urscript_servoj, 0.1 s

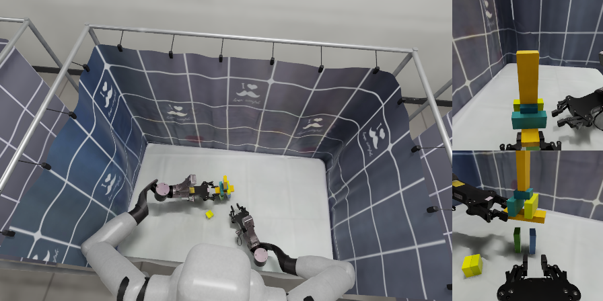R joints 34 47 -101 -104 40 -27 -47, 380 -47 57, 86 48 -19, 49 -87 0, 23. L joints -35 50 61 -85 -44 -3 -41, 438 56 106, 24 -91 -34, -97 -25 0, 30. Camera 40 -15 1272, 47 3 -88, 10 -99 2
servoj([0.5859, 0.8121, -1.7624, -1.8076, 0.6935, -0.4643, -0.8274]) # right
rq_move(171) # right
servoj([-0.6181, 0.8641, 1.0660, -1.4880, -0.7760, -0.0468, -0.7139]) # left
rq_move(147) # left

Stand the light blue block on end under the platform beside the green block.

servoj([0.5655, 0.8343, -1.7534, -1.8310, 0.6702, -0.4632, -0.8321]) # right
rq_move(168) # right
servoj([-0.6096, 0.8394, 1.0771, -1.4459, -0.7616, -0.0767, -0.7198]) # left
rq_move(255) # left
